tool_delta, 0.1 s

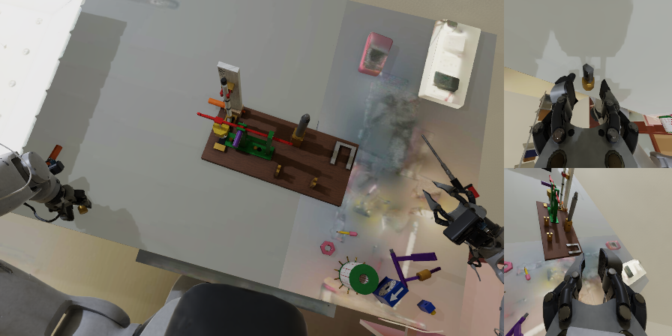R 405 761 119, -64 22 74, 61 -45 65, 24. L -509 1010 98, 11 97 -22, 89 0 45, 42. Camera 1031, 0 98 21, 100 0 0

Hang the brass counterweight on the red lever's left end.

R500500500500500500501 L500500506500500500499
